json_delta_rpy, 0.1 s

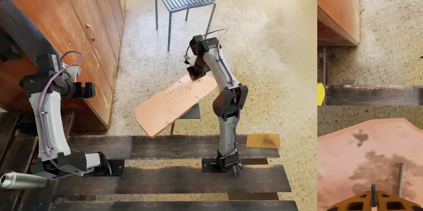R 422 -186 22, 8 1 -100, 45 -90 2, 4. L 269 346 148, 45 -1 -89, 2 -100 2, 94. Camera -123 12 749, 47 0 -88, -2 -100 -1

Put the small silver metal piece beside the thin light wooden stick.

{"right": {"position": {"x": -0.4, "y": -0.1, "z": -1.1}, "rotation": {"roll": -0.1, "pitch": 0.5, "yaw": 0.2}, "grip": 0.00}}
